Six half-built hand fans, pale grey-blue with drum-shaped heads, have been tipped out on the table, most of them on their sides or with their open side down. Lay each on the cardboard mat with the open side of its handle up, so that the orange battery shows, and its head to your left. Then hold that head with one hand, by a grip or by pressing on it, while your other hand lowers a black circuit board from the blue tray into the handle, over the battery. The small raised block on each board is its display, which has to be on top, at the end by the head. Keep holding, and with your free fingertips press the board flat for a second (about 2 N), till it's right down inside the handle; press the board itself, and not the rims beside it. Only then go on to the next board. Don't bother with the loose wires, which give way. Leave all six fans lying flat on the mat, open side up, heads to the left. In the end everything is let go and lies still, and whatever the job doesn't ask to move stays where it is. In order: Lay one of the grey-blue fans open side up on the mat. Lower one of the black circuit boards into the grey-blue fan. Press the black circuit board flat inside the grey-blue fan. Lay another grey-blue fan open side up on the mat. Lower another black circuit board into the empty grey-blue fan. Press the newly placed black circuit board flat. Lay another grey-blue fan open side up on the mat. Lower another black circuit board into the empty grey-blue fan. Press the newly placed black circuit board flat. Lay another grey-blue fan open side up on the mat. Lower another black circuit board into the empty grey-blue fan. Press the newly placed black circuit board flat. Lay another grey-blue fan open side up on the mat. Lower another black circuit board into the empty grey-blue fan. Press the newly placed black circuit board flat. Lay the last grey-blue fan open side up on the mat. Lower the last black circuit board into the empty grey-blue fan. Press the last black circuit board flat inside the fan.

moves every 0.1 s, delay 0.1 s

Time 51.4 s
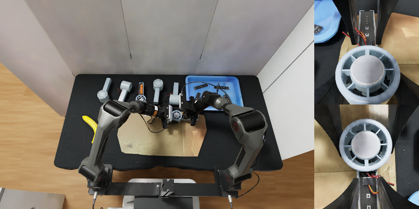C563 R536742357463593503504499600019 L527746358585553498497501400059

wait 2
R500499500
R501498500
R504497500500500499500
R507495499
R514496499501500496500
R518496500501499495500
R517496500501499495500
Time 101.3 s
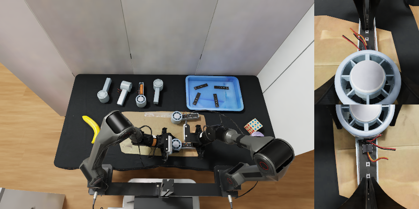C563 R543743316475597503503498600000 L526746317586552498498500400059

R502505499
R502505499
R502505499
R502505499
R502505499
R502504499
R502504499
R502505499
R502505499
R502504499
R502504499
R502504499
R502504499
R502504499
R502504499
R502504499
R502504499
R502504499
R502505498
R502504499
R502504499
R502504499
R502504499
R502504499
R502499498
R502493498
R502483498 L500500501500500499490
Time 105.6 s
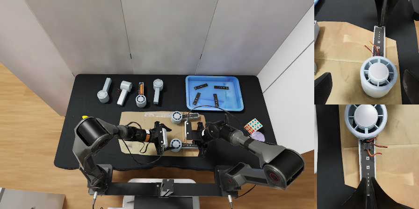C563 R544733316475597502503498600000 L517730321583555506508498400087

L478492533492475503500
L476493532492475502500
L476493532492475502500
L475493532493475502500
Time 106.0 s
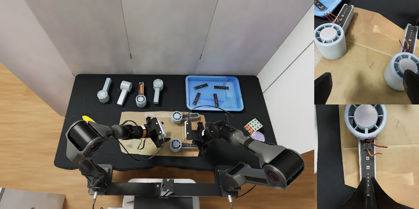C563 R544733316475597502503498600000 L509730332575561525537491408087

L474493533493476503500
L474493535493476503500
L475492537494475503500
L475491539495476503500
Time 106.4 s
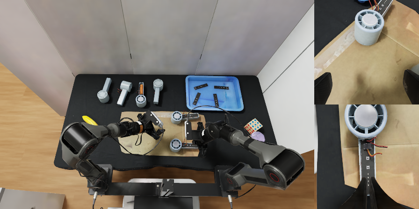C563 R544733316475597502503498600000 L499730342562569538561487422087

L475491540496476503500
L484490529498483501500
L485492529498484502500
L483493533497482503500
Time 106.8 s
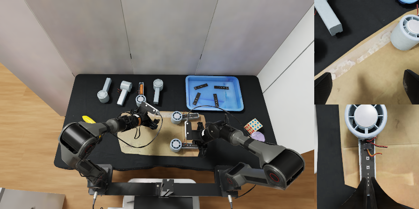C563 R544733316475597502503498600000 L491730353548574547578488439087

L486494528498485502500
L484497530497483503500
L482498534497481504500
L486498528498484503500
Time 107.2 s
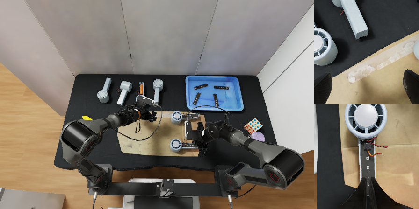C563 R544733316475597502503498600000 L486729360538577551587490451087

L485498530498483504500
L485499531498483504500
L487499527498486503500
L489500524498486502500
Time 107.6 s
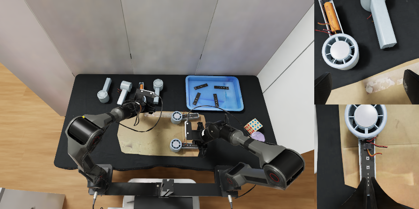C563 R544733316475597502503498600000 L481730370523581554595494469087

L490501522498486502500
L492500521498486502500
L493499518498488502500
L496498512499492501500
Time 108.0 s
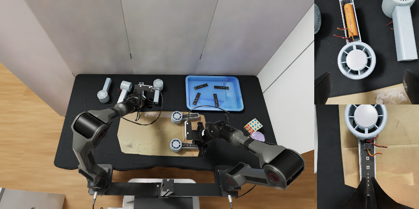C563 R544733316475597502503498600000 L477732377510584554599497485087

L497498510499493500500
L498499509499493500500
L498499510499492500500
L497499510499492500500
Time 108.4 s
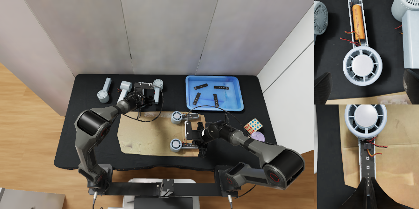C563 R544733316475597502503498600000 L476733380505585553600499492087

L497499510499492500500
L498498509500494499500
L500497507500495499500
L500497506500496499500
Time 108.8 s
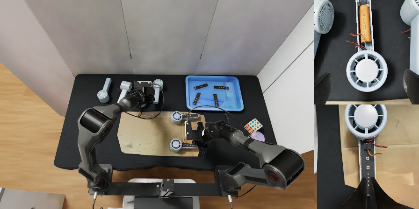C563 R544733316475597502503498600000 L474734382501586551600500498087

L501496505501497499500
L501496504
L502496503
L501496504
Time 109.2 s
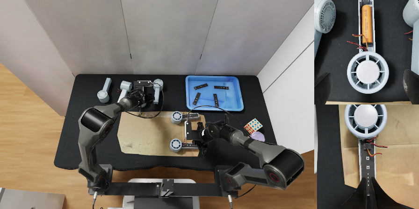C563 R544733316475597502503498600000 L474735382500586551600500501087

L501496503
L501497503
L500498501
hold
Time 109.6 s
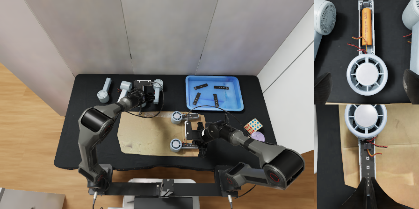C563 R544733316475597502503498600000 L474734383500586551600499502087

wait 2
R501500515499503499524 L500508502
R502501530499505498524 L499517503
R503503540498507498516 L500524504501500500500
R504505531498505498500 L502520503
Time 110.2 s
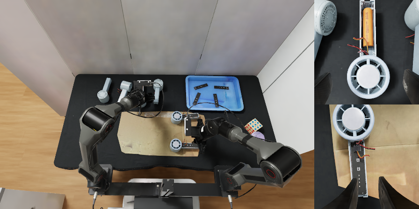C563 R543732320476597503505498600022 L474735384499586552600500502087

R505505531497505497500 L502520502
R506506534497505497500 L502521501
R507506540497507497500 L502524501
R506505528497505497500 L502519500
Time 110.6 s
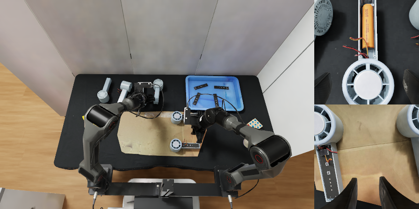C563 R544733334478597504513499599023 L474742386498585553600500502087

R506505528497505497500 L501514499
R507506531497506497500 L501511498
R508506539497508497500 L501511498
R507505527497506498500 L502509498
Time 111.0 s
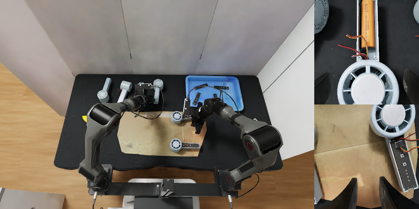C563 R545733345480598504518500598023 L474746386498585553600500502087

R507506527497506498500 L501507497
R508506531497506498500 L501505497
R509507539497508497500 L502504497
R510508542498509497500 L502504497
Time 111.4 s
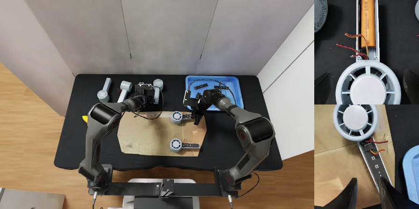C563 R546734356482598504525501597023 L474747386498585553600500502087

R511510541498509498500 L501504497
R512512540499508498500 L501503497
R514515539499508498500 L501502497
R516518538499508499500 L500501498
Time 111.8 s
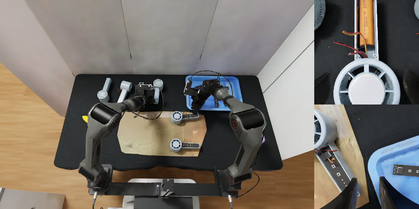C563 R548736371484599506533500594023 L474747386499585553600500502087

R516519533499508499500
R514517524499506499500 L500500500500500500460
R512515517499505499500 L500500500500500500460
R508511509 L500500500500500500460
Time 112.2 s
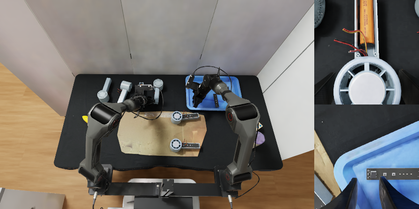C563 R552740382485599508540499592023 L474748386499585553600500502066

R506508503 L500500500500500500460
R504506500 L500499500500500500460
R503505500 L500499500500500500460
R503505499 L500492500
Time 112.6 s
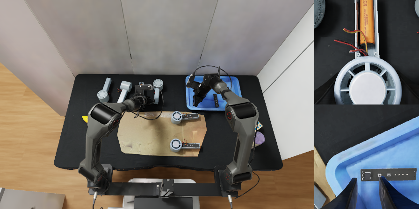C563 R553741383486599508541499591023 L474748386499585553600500502059

R504505499 L500486500
R503504499 L500476499500501501490
R503503499 L501465500501503501490
R501502499 L503460498501509503490
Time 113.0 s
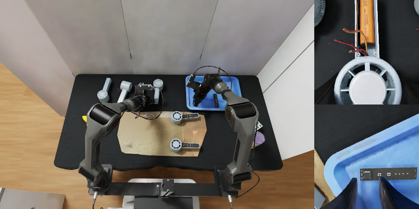C563 R554742383486599508542499591023 L474747385500586551600500501059

L506459497501514504490
L508462494500519505490
L509465492499522505490
L509468491499524505490
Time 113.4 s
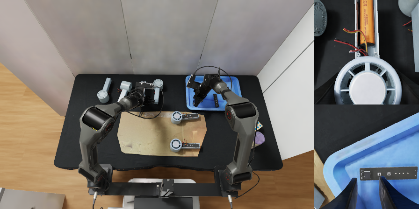C563 R554742383486599507542499591023 L475737381502588548599506485059

L508470490499524504490
L508472490499525503490
L507474490499525502490
L507477490500525501490
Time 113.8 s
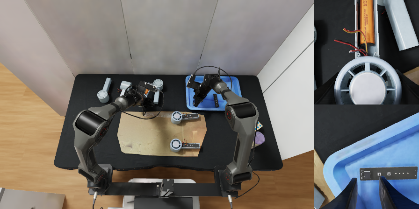C563 R554742383486599507542499591023 L477731377511590542590509458059

L507479490500525500490
L506482490501525499490
L506486489500525499490
L505490488500525499490
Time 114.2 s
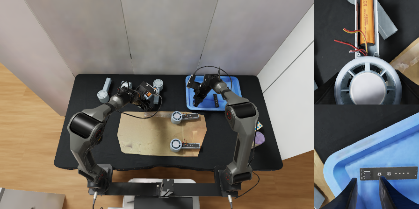C563 R554743383486599507542499591023 L479727373521591535575508434059

L506492488500525498490
L505495488501525497490
L506497488501525497490
L506500488501525497490
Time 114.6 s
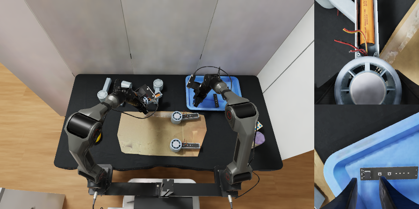C563 R554743383486599507542499591023 L479728369531591526554506416059

L506502487500525496490
L506507486499525496490
L505512484499526495490
L505515482498526495490
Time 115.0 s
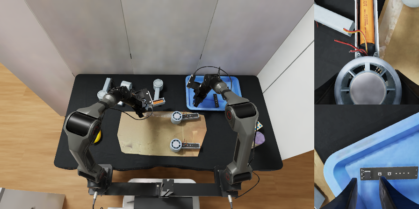C563 R554743383486599507542499591023 L480729366539590518533505406059

L506517481498525494490
L506519482497522494490
L506521484498519494490
L506514489498512495490
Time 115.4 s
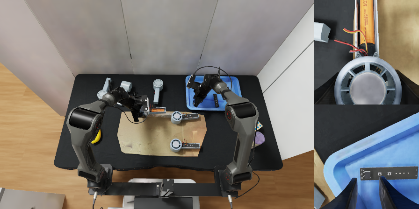C563 R554743383486599507542499591023 L481736361547588504504503400059

L505513493498506496490
L504512496498503497490
L504512497499502497490
L503511498
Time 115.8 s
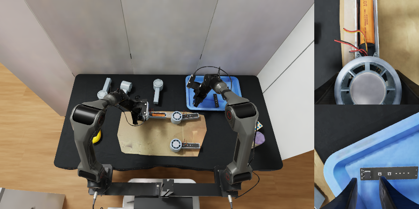C563 R554743383486599507542499591023 L482741359549587499496501400059

L503509500
L502507501
L502507501
L502506500
